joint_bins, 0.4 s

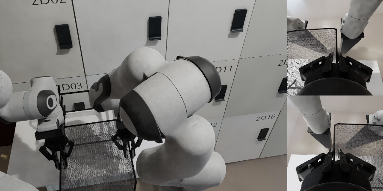R joints -14 -20 36 -159 23 112 136, 214 -125 144, -50 2 -87, -2 100 4, 16. L joints -33 -17 16 -160 -9 115 123, 215 132 143, -52 -6 -85, -1 100 -7, 16. Camera -447 -60 1063, 72 -13 -68, -18 -98 0

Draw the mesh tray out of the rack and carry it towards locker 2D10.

135 116 127 119 135 124 126 0 129 117 125 118 128 128 124 0
